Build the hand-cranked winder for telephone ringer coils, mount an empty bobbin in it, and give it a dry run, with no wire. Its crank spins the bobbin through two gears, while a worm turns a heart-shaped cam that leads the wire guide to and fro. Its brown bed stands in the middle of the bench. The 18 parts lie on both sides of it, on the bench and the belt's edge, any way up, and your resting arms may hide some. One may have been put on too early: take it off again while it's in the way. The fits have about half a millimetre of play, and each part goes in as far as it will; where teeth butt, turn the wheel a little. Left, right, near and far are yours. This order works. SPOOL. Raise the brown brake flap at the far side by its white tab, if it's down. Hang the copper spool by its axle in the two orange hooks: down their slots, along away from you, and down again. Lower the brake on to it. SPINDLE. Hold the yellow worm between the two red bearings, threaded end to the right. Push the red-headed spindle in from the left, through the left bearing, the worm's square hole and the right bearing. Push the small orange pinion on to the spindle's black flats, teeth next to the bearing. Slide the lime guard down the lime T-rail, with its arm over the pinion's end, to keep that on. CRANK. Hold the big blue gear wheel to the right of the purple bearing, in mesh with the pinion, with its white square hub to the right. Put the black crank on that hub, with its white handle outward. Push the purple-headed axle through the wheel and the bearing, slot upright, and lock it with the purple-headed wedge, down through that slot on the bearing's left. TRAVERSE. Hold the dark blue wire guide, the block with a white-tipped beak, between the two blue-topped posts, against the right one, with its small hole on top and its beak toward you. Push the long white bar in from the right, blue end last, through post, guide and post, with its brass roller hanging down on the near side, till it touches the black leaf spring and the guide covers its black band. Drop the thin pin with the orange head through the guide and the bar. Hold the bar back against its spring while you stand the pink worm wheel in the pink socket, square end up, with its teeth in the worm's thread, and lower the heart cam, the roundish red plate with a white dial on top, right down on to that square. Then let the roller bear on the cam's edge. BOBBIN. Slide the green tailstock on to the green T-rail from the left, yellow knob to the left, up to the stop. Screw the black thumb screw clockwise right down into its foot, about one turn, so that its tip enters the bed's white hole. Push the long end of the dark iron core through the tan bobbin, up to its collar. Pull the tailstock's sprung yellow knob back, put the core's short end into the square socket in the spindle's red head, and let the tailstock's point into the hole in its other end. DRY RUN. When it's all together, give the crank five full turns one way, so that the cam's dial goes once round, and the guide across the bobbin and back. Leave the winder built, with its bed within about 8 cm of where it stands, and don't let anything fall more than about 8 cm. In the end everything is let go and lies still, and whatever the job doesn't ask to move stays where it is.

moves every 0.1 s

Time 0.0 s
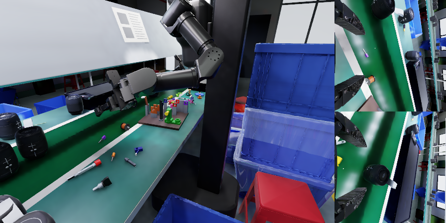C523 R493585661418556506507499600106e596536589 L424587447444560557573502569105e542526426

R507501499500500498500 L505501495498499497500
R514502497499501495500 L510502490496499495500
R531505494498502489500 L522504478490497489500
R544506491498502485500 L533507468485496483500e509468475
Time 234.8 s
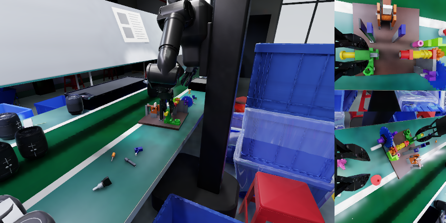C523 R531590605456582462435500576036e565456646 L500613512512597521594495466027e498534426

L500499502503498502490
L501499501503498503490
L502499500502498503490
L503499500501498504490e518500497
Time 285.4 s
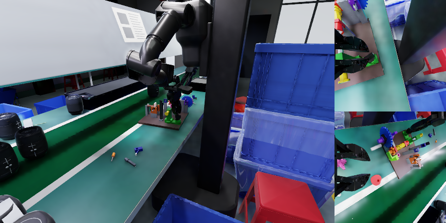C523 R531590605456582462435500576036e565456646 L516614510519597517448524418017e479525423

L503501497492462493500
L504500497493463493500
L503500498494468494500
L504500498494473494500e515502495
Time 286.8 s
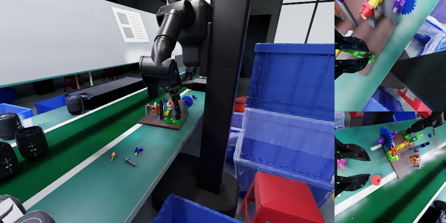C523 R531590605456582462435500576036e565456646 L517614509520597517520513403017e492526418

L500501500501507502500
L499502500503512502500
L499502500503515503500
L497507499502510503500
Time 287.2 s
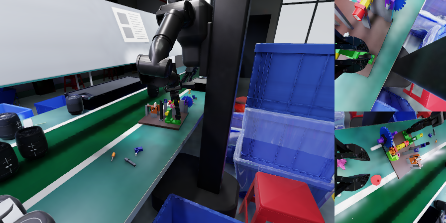C523 R531590605456582462435500576036e565456646 L517615510519597517504517402017e489525418

L499511500501505501500
L499514499500503501500
L500515500
L500509500502510502500
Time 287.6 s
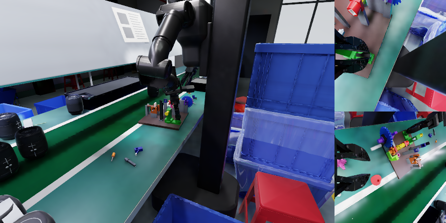C523 R531590605456582462435500576036e565456646 L517620510519597517498518402017e488526420

L500503500503517503500
L497501500505525505500
L497502499506532506500
L496501500507535507500
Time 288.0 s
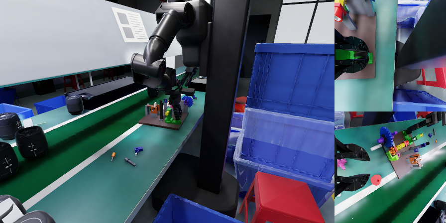C523 R531590605456582462435500576036e565456646 L518621509520597517460524412017e482526423

L496501501508536507500
L497501501507533506500
L497501501506530506500
L497500502505525505500
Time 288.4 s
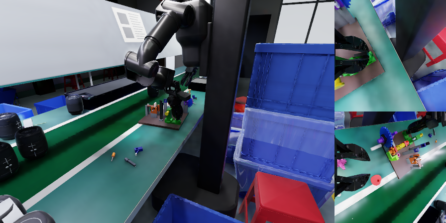C523 R531590605456582462435500576036e565456646 L517621509519597517423526442019e475526428

L498500503505520504500
L498500503504513503500
L498500504502508502500
L498500504501504501500
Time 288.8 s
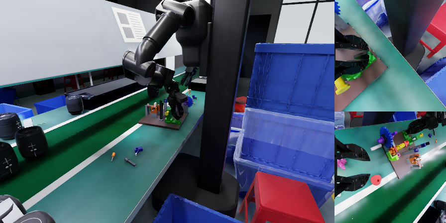C523 R531590605456582462435500576036e565456646 L517621508520597516413525457022e472526431

L498500504501501501495
L498500504501500501505
L498500504
L498500504
L498500504
L498500504
L498500504
L498500504
L498500504
L498500504
L498500504
L498500504
L498499504501497500524
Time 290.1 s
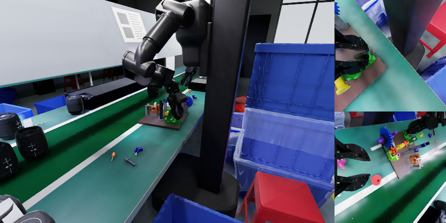C523 R531590605456582462435500576036e565456646 L517621509519597517413525457024e472527431

L498499504500494499524
L498499502498491498518
L499500499497489498507
L499501498497488499500
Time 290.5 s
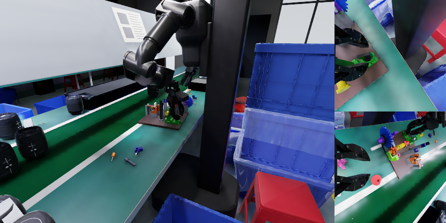C523 R531590605456582462435500576036e565456646 L517621510519597517421526445044e473526429

L500501497497488498500
L501500498498488498500
L499500499498488498500
L501497499498490498500
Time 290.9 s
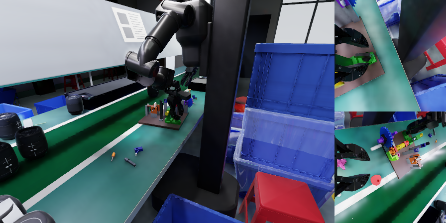C523 R531590605456582462435500576036e565456646 L517621510519597518432526431045e476526426

L500494499498492499500
L501481499499496499500
L500469499
L494473494501493498500
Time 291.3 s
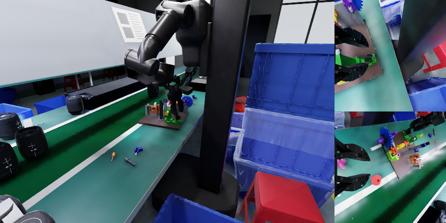C523 R531590605456582462435500576036e565456646 L517613509520596518438526426045e476522422

L488481489502486497500
L483489476502478495500
L481491471503473493500
L477494464502470492500
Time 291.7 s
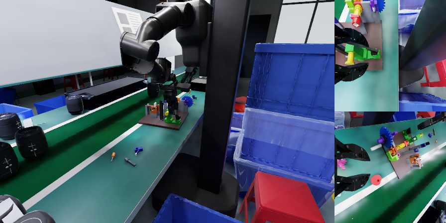C523 R531590605456582462435500576036e565456646 L509608501520593530469535411045e477506410

L477494464502469491500
L477495462501468492500
L477495462500468492500
L479496461500469491500
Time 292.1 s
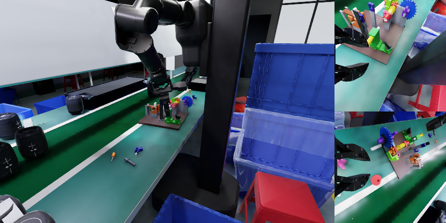C523 R531590605456582462435500576036e565456646 L499605487515590542518539410045e477485403

L478497461500469492500
L477499460498468492500
L478500459497468492500
L477500460497468493500
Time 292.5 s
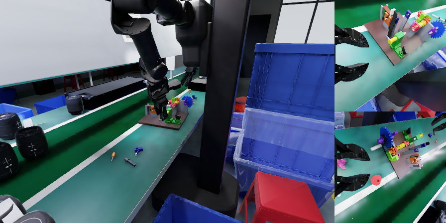C523 R531590605456582462435500576036e565456646 L489604472504589546563533430045e476472402

L477501460497469492500
L477501462497469492500
L475502461496468493500
L477504461496468493500
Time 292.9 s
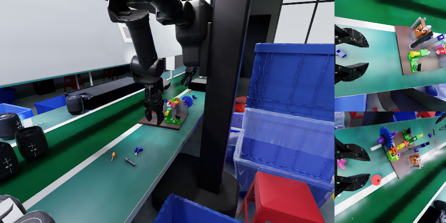C523 R531590605456582462435500576036e565456646 L480605456494591541592521466045e477465402

L477505461496469493500
L477507460495469493500
L476509460495468493500
L477511460494468492500
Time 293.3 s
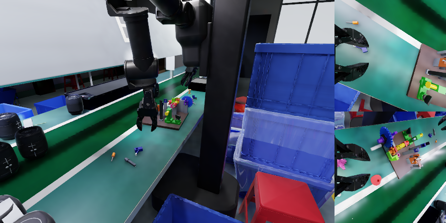C523 R531590605456582462435500576036e565456646 L471608439488595530599508512045e477464402

L478512460493469492500
L478514461493470493500
L479516460493469493500
L479516463493471493500
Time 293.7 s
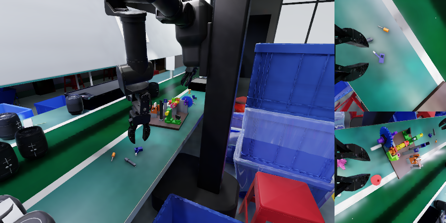C523 R531590605456582462435500576036e565456646 L464614422490599514583500555045e478466401

L479514466494473493500
L481511474496478495500
L484509478496483497500
L489506486497489498500
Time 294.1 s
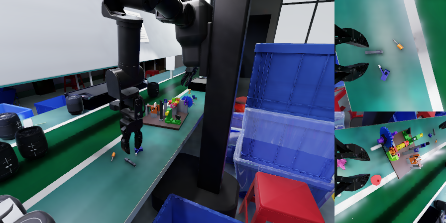C523 R531590605456582462435500576036e565456646 L459619411495600505563499578045e477470401

L491503492498494499500
L495501497
L497500500
L498500501
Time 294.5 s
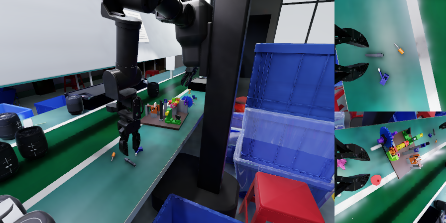C523 R531590605456582462435500576036e565456646 L458619409496600503560500580045e477471401

L498500501
L498500501
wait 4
L496505503
L492509506501500501500
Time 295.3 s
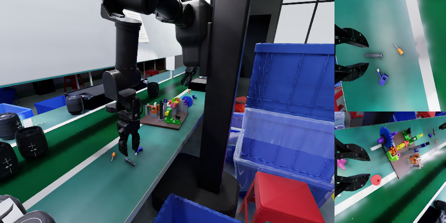C523 R531590605456582462435500576036e565456646 L457621410496600504560500580045e477474402

L484518513502500502500
L479525515502500503500
L484527513
L491526505
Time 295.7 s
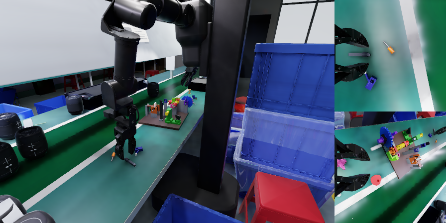C523 R531590605456582462435500576036e565456646 L451630415493600506560499580045e475483403

L497519501
L498513500
L499506499
hold
